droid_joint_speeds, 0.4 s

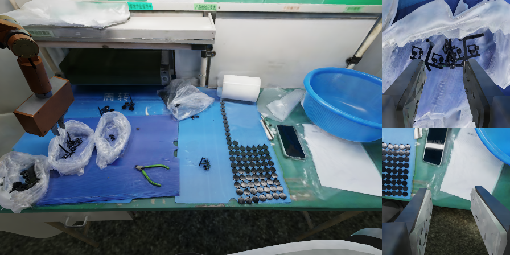R joints 77 12 -19 -108 122 118 54, 372 -524 432, 19 -1 -98, 1 -100 1, 23. L joints -55 62 69 -106 54 -49 53, 577 338 132, 8 25 -97, 96 -29 0, 22. Base. Head -10 48. Camera 118 -9 582, 66 -13 -74, -17 -98 2

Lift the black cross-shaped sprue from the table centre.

[-0.47, 0.49, 0.03, 0.01, -0.22, -0.53, 0.36, 0.74, 0.00, 0.00, 0.00, 0.00, 0.00, 0.00, 0.00, 0.74, 0.000, 0.000, -0.013, 0.00, 0.00]
